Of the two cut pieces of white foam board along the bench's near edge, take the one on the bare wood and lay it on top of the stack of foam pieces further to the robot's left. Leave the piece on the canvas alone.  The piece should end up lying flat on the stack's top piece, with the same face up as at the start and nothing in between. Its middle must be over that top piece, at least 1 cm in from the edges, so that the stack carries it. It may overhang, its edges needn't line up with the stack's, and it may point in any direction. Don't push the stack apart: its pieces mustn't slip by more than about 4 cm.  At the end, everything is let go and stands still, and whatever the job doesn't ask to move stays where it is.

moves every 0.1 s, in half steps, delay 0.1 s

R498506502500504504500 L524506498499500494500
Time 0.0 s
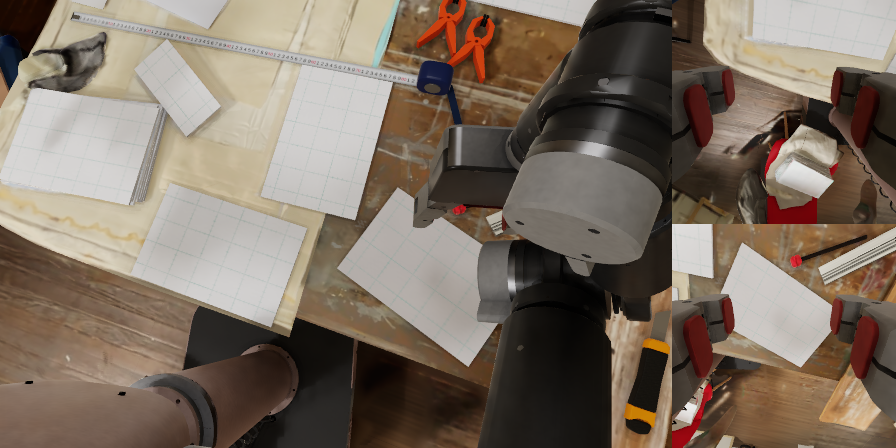C576 R533657285497600501599503488103e555604257 L325654304501600501599499490104e301602283

R496512502501506508500 L543514492497502488500
R493520507502512516500e543508468 L579526487496504476500e481518488
R489526509502516522500e554512457 L607534484495504468500e480532484
R497530506500520522496 L613538481493504467500
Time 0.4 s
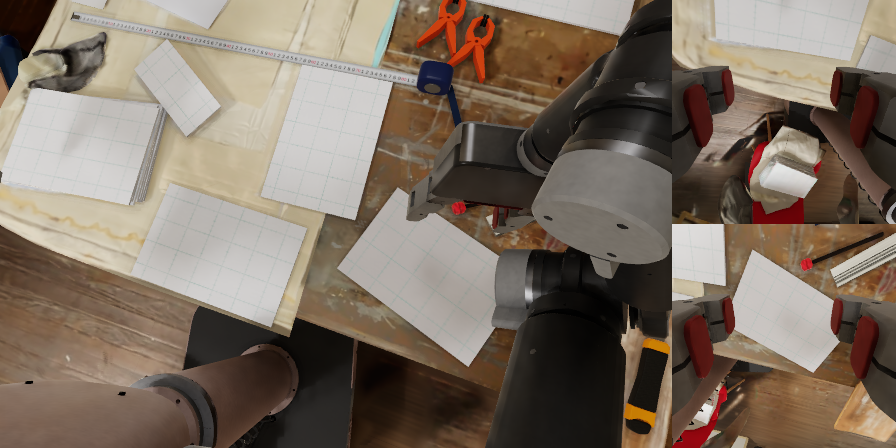C576 R531660287486599504597515480106e560607253 L342657303518598500598482488106e301607281

R493532509500520524500 L623538480493506465500
R489532509500520524500 L625540480493504465500
R489532509502520524500 L627540480493504465500
R489532509502518524496 L626542478491506465500
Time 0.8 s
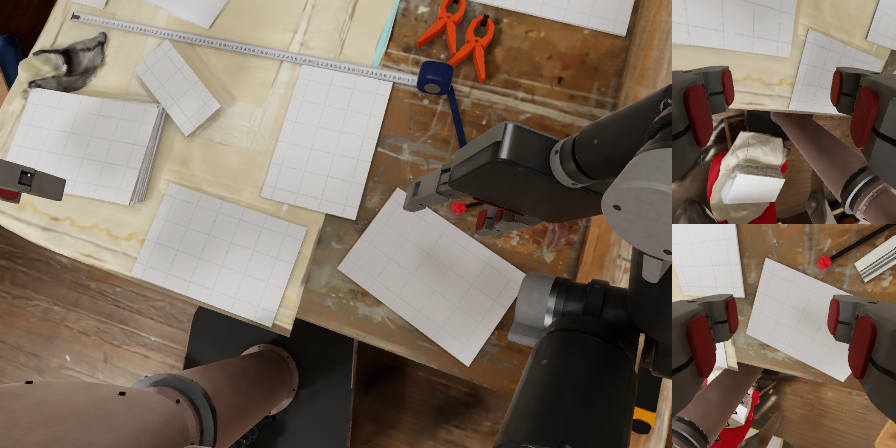C576 R528666290468594509588533467100e564615244 L370664301545589495588455487106e305620275

R487534507500518526500 L626542478491506465500
R487534507500518526500 L622542472491504465500
R487534507502520526500 L619540465491504465500
R485534507502518526500 L600538434493504469500
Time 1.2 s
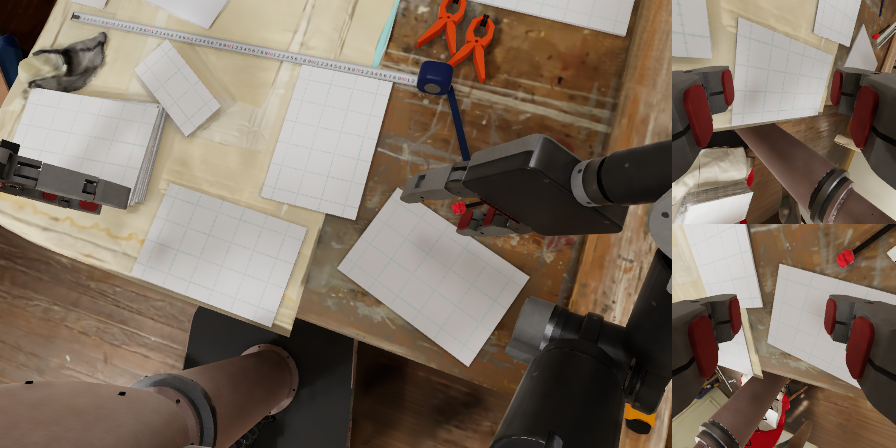C576 R526672293453586517575550457098e564625235 L397672297567573489572432487106e312636264

R485534507500518526500 L582536408494506474500
R485534507500518526495 L572534387492506477500
R483534508502516526500 L567532375492506477500
R482534506502516526500 L564532367494506476500
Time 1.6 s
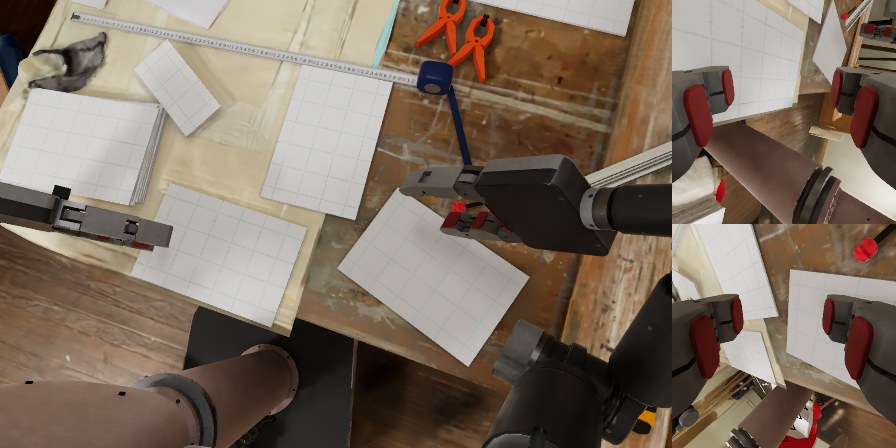C576 R523678296440575527558564450092e560634226 L413678277580559485558419488106e317650244

R482534506502516526500 L562530368494506476500
R480532506503516528500 L562528368492506477500
R480532506503516528495 L564528367492506477500
R484532503502514524495 L565530379492504479500
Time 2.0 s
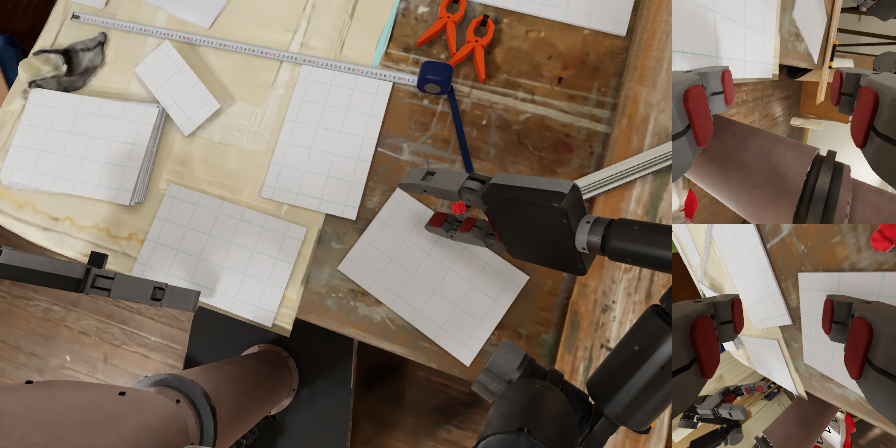C576 R521685299431562537538575446078e555641219 L426684252588543481542410489106e322656218

R488532499502510520507 L564534390492504481500
R493532491499506512500 L565544422493504485500
R497530484 L565552448493504489500
R498526484 L565554464495502490500
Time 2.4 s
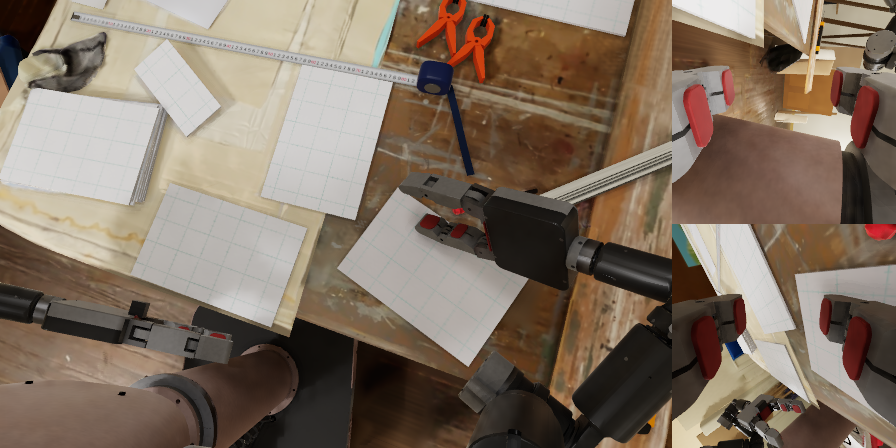C576 R520691298428555542528579445086e552644215 L440693237592532478531405492106e327654203

R500522484 L561554470497502490500
R499514488 L546540478497502492500
R497508492 L533528483
R495504494e507498489 L517514488
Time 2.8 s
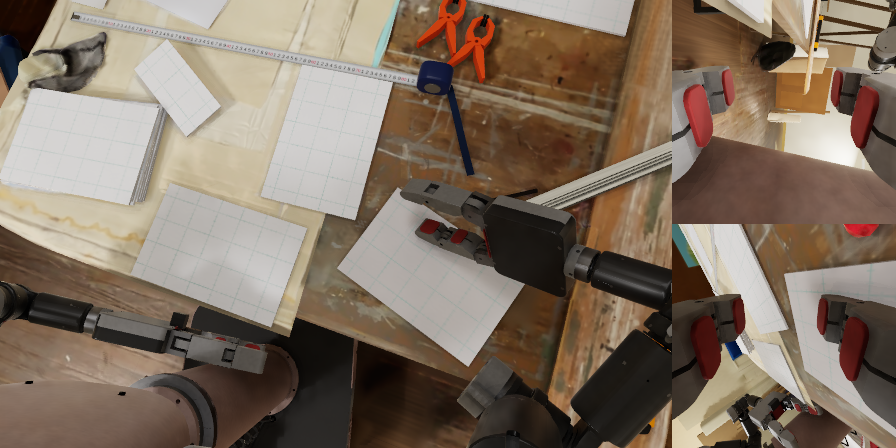C576 R521693297428554542528579445084e552644213 L451702233594527477526404494106e331654204

R495504494e507498489 L505502489
R495504492 L499500492
R495502494 L499500492
R496502496 L499500492
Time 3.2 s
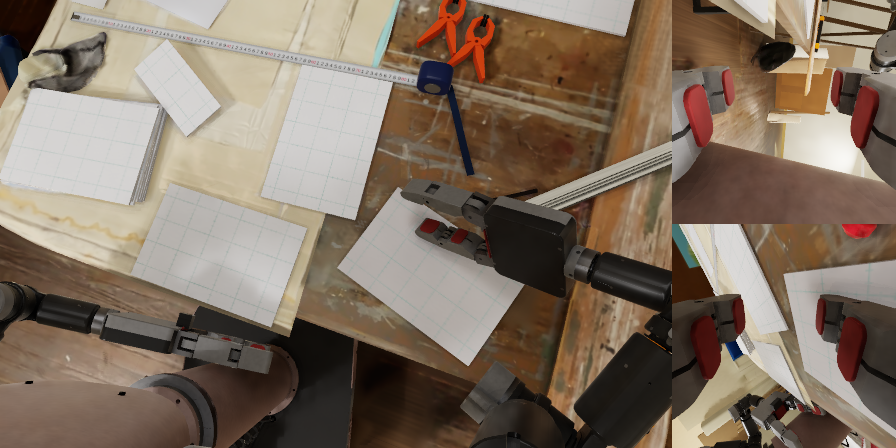C576 R521693297428554543527579446084e552644212 L451702233594527477526404494106e332654205

R496502496 L501500492
R494502497 L499500494
R493502495 L500500496
R495502494
R496502496
R496502496
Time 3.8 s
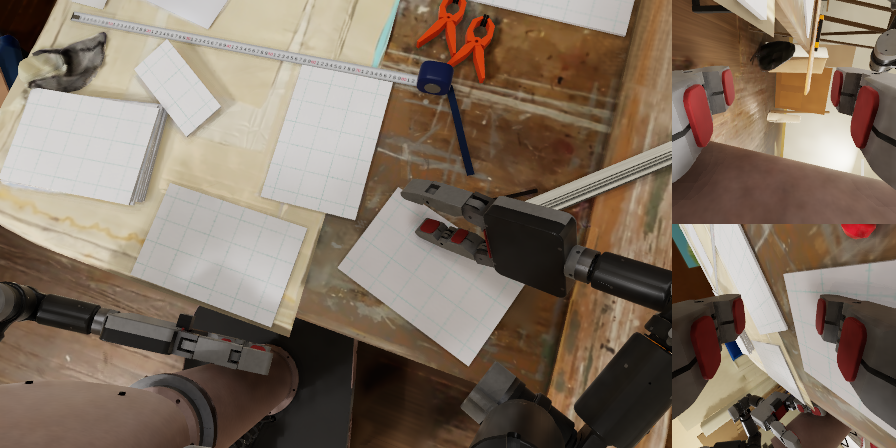C576 R521693297428554543527579445084e552644212 L451702232594527477526404494106e332654205

R493502487
R488502481
R481504466
R475504452
R468504439
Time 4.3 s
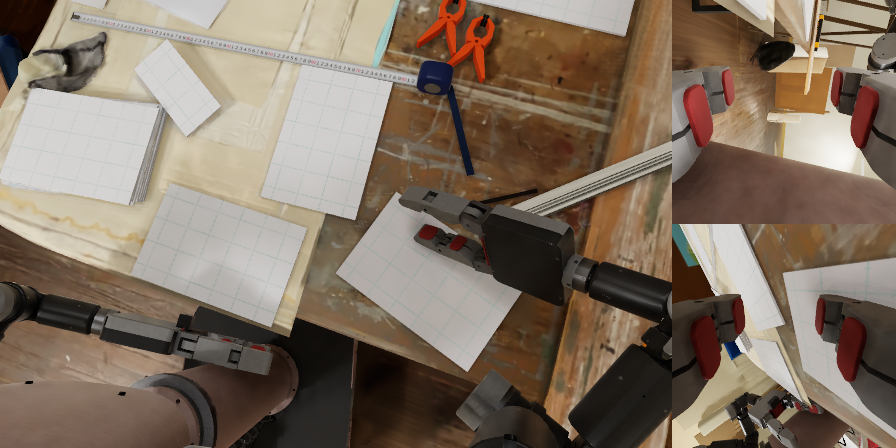C576 R519693292428555543528579446083e549646207 L451702232594527477526404494106e332654205

R465504431
R465504427
R463504425
R463504425
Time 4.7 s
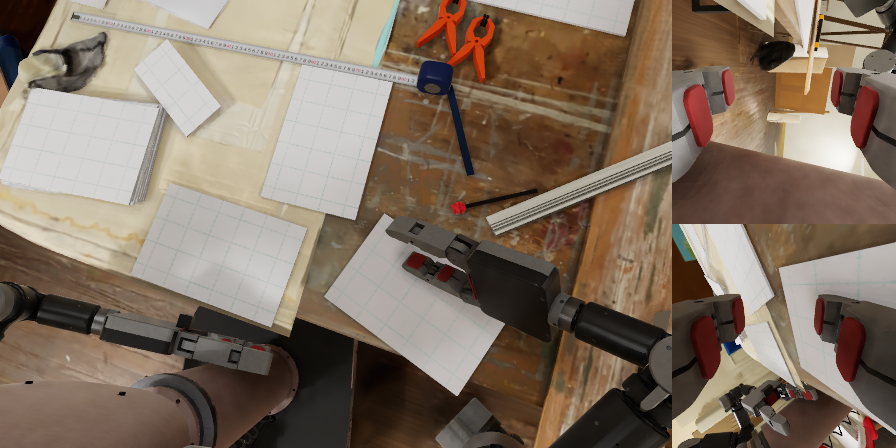C576 R512694278428555543529579446082e542649196 L451702232594527477526404494106e332654205

R463502427e464504439
R463502427e462500441
R465504425
R463502427
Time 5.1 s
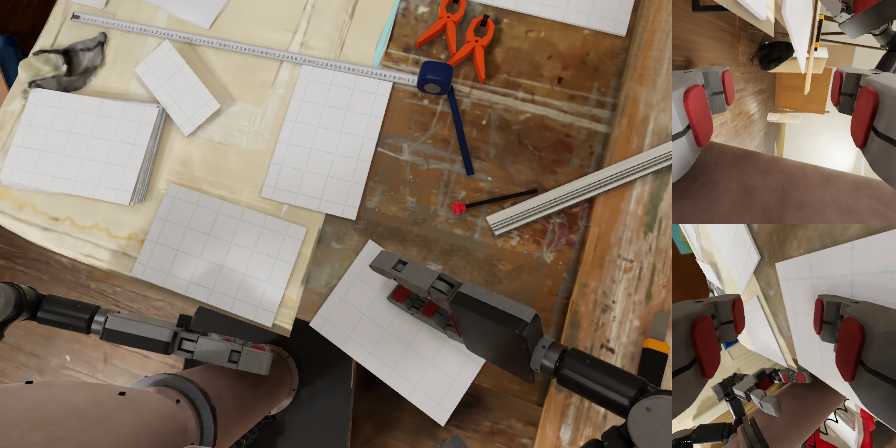C576 R505694263428555542529579447081e534650185 L451702232594527477526404494106e332654205

R463502427
R468502437
R473502446
R480502462
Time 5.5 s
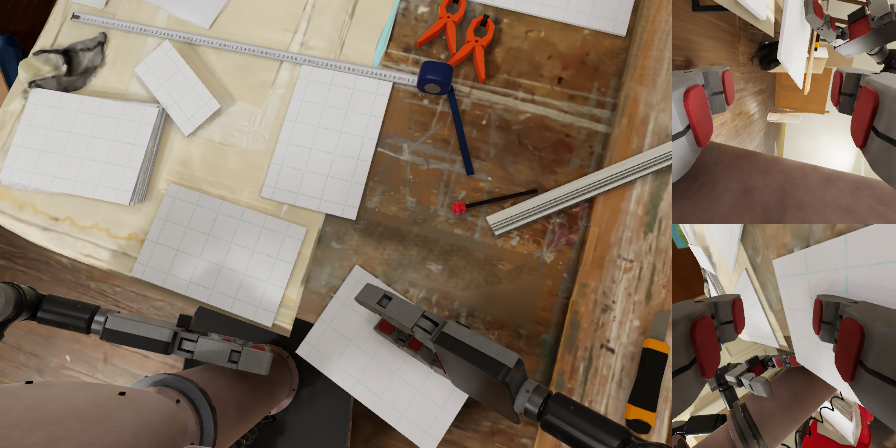C576 R500694251428555542529579447081e526649177 L451702232594527477526404494106e332654205

R486500475
R491500487e488502505
R495500492e493504511
R496500496
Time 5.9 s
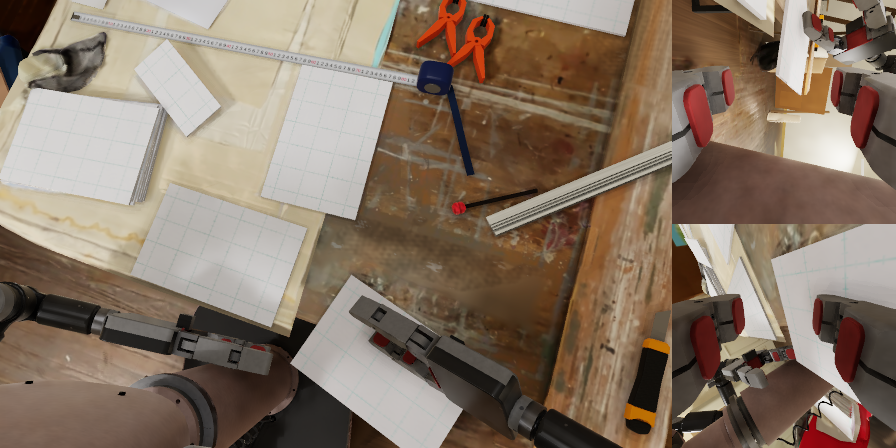C576 R498694248428555542529579446081e523648175 L451702232594527477526404494106e332654205

R496500496
R496500496
R496500496
R494500497
R496500496
R496500496 L512502497500500498494
R496500496 L524506496500500498494
R496500496 L544508494500500500485
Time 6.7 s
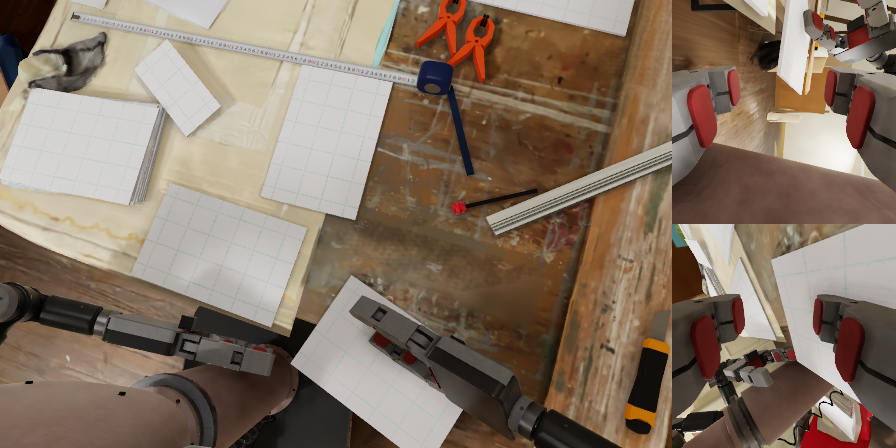C576 R498694248428555542529579446081e523648175 L453703232594526477525403494101e334654205

R496500496 L559510490500500500481
R496500496 L565510486500500500485
R495500494 L567510486500500500482e519502526
R496500496 L563508486500502498488e511504531
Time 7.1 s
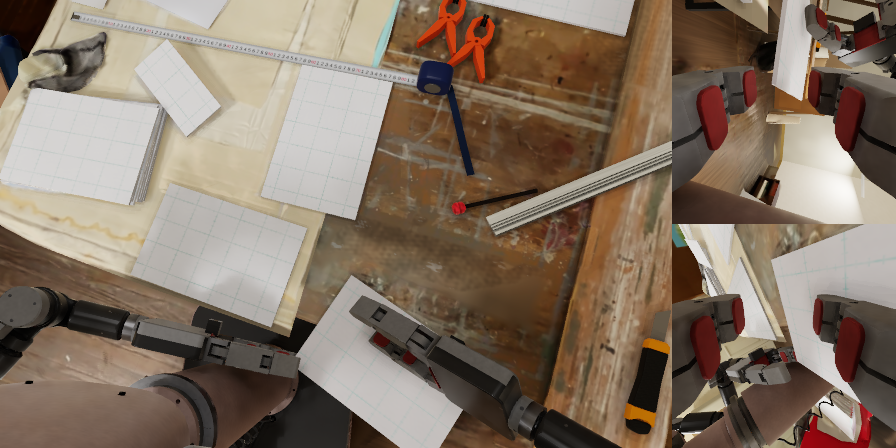C576 R498694248428555542528579446082e522648176 L467705230594526477525403494065e340653207

R494500497e495506515 L557510483500502500485
R494502497e493506515 L553506489500500500489
R496500498 L549504487500500500488e514500525
R496500496 L535504491500500500485e500504526
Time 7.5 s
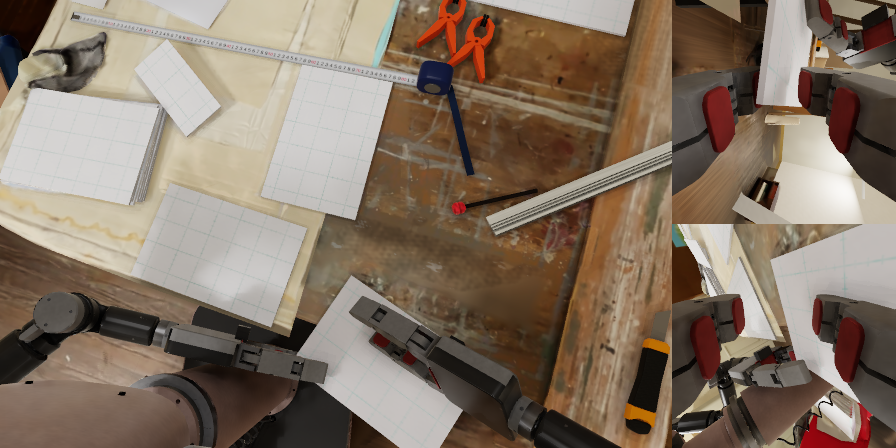C576 R498694248428555542528579446082e522649177 L479706227594526477525403494036e344653212

R495500492 L521502490500502500487
R495494492 L510502497498500500495
R496492496 L504500500500500500489
R498478504e508506519 Le483506516
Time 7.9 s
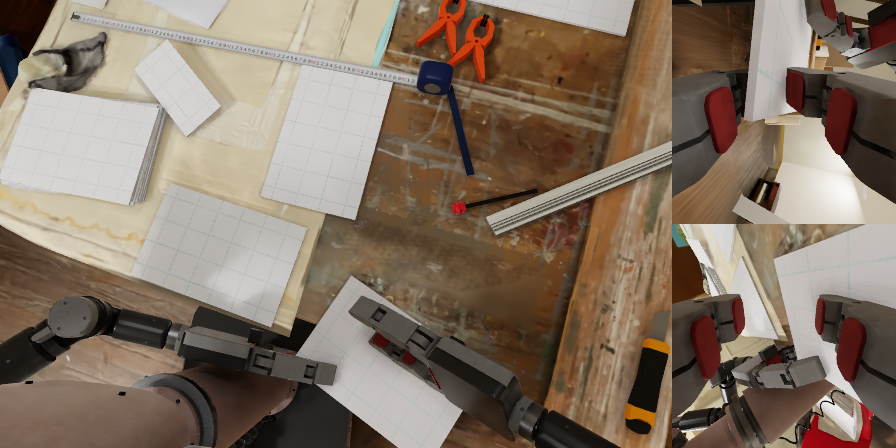C576 R498693248428555542528579446085e523649178 L481707226594526476525403494012e344654215

R501464510e514508525 Le480508520
R518446522500498502505 L498500498
R533436529
R548430540500498498508 L498492500500500498500
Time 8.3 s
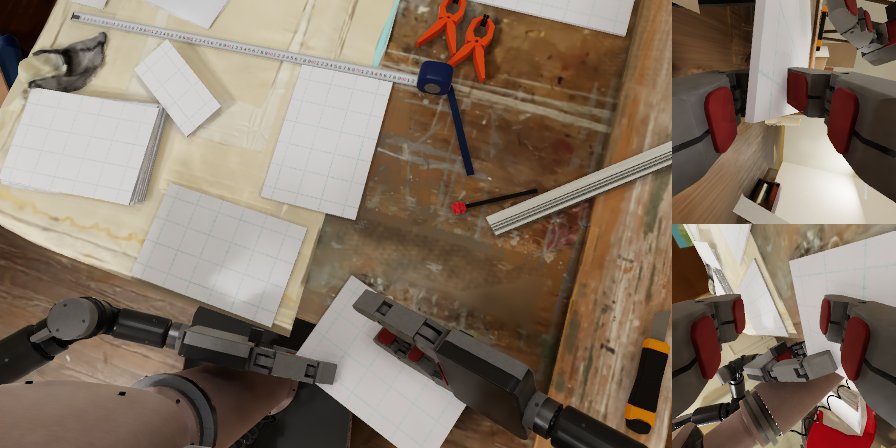C576 R502682252427554541527579445086e532649182 L481707226594526476525403493012e342654217

R559428547500500498510 L498484502500500496500e479506516
R563428550500498500508e598476557 L496470502497500494500e475508512
R563428550500498500507e594468563 L492460501499500494500
R557434547500498498508 L491448507499500492500
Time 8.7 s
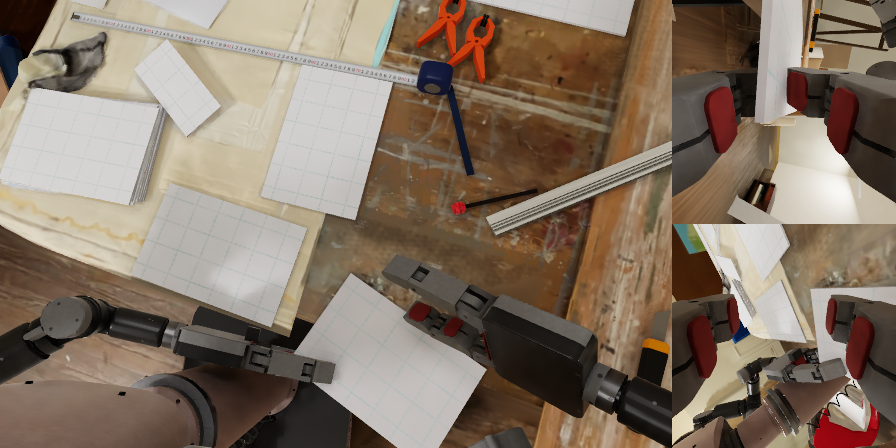C576 R516667263427554542527579445102e550645191 L481701228595522477521402494012e339655218

R552444541500498498505 L491438507497500492500
R532466525 L488440521497498492500
R515486509 L485444532499496490500
R502496500 L482452548497494490500
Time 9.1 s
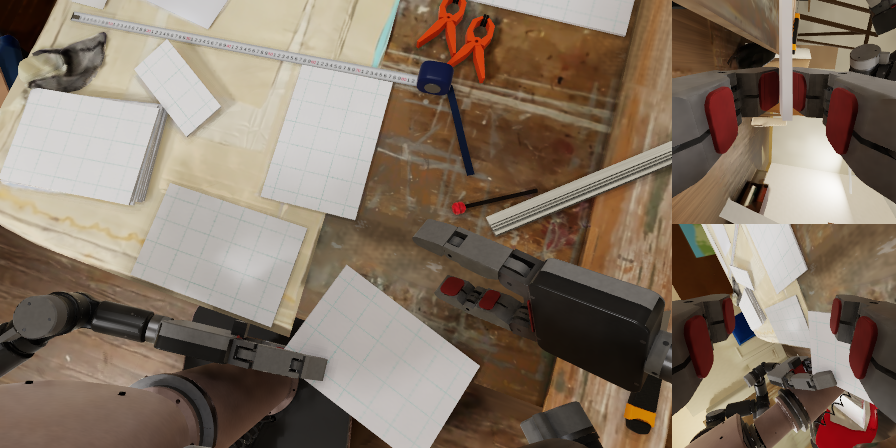C576 R523658269427555542528579445106e561639198 L478689232596515478515401496012e335656217

L483458556497492492500
R498502496 L486470545499494494500
R498502496 L491478529499496494500
R498504496 L495488515
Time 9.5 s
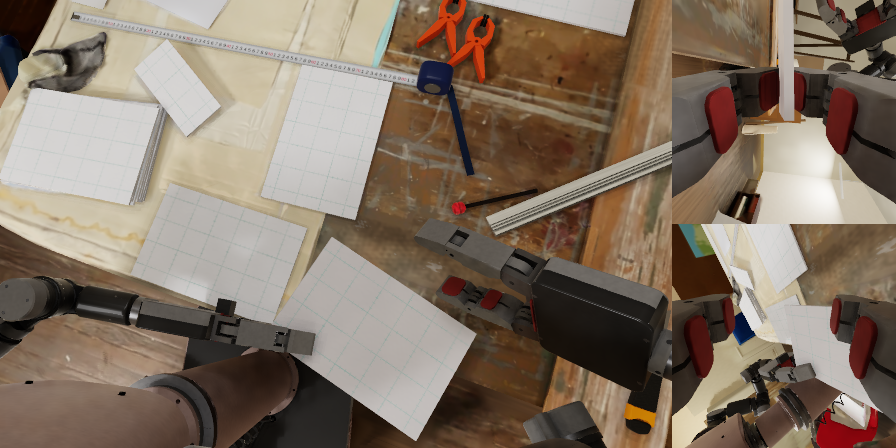C576 R523658269427555542528579445106e562638198 L475682241598510482510401498012e333656218

L500496502
L502496496
L500496496
L500498496
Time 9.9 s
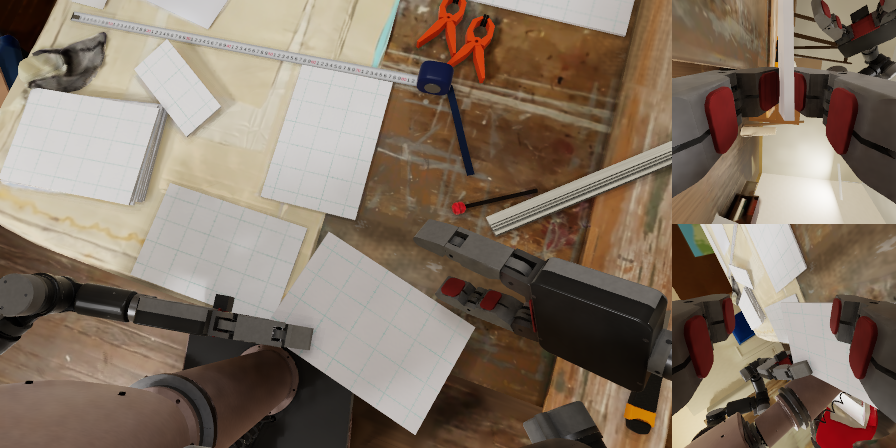C576 R523658269427555541528579445106e562638198 L475682242598510483510400498012e333656219

hold
hold
hold
hold
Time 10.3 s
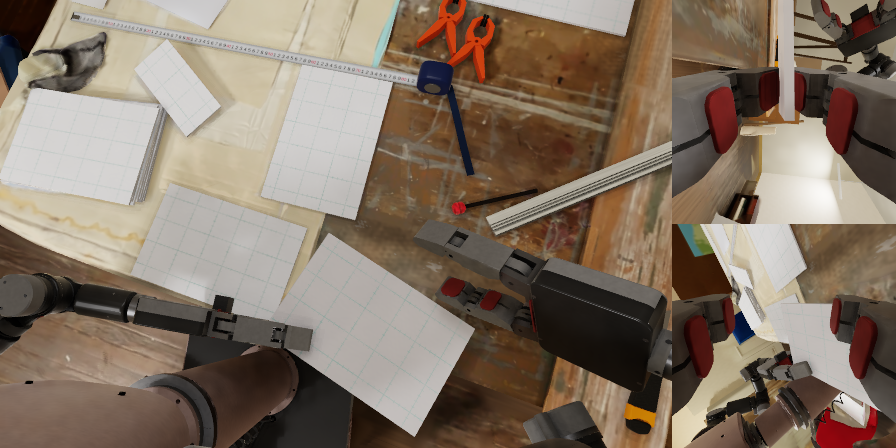C576 R523658269427555541528579445106e562638198 L475682241598510482510400498012e332656219

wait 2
L481498510500496500500
L460496520500494500500
L427496533500488502500
L402494545500484502500
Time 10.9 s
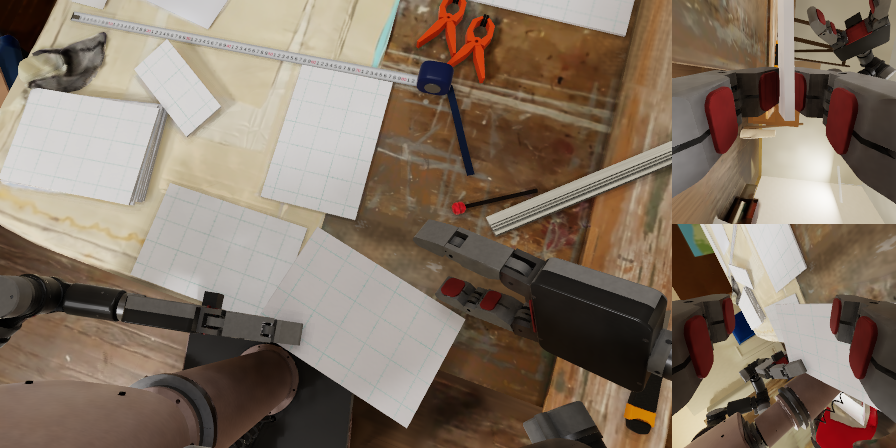C576 R523658269427555541528579445106e562638198 L467680246599510488510400498012e325656215

L390496549498482500500
L386494551498482500500
L384494553500482502500
L384494553500482502500
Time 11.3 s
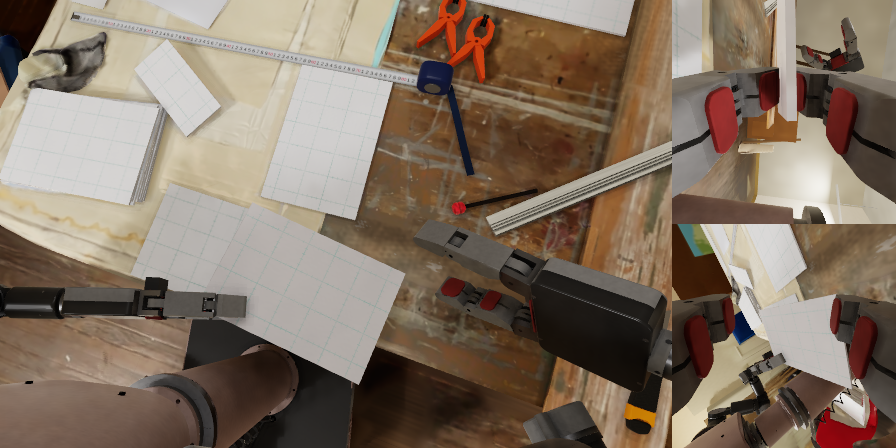C576 R523658269427555541528579445106e562638198 L443678257599510501510401500012e310654207

L384496553500482500500
L386496553500480500500e456472462
L385498555498476502500e467468449
L385498555498472502500
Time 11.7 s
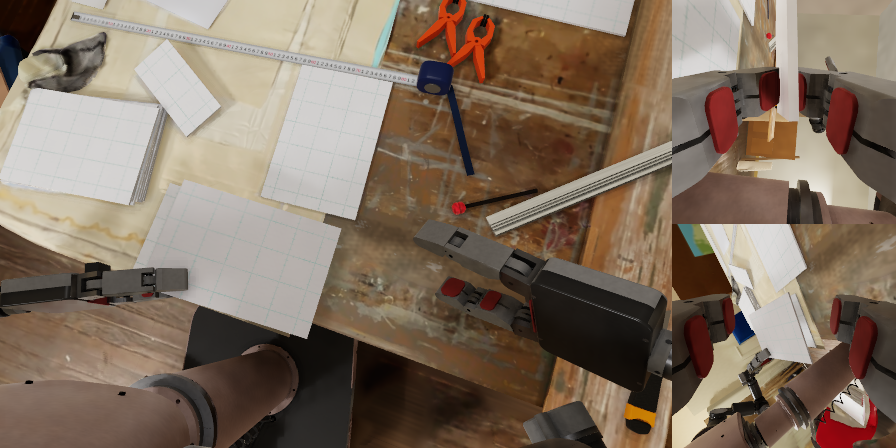C576 R523658269427555541528579445106e562638198 L419677269598510516510401502012e299648198

L384500553500468502500
L384504553500466502500
L384504553498464502500
L384504551498464502500
